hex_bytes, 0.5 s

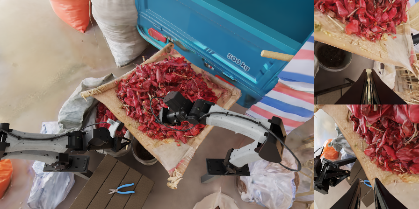R 31 764 357, -57 80 19, 82 56 10, 22. L -118 856 287, 76 60 27, 64 -60 -48, 7. Camera 1428, 2 87 50, 100 -3 0

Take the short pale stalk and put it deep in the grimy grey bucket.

8B198376F50683863AC5855970E89BA40B8D978F34
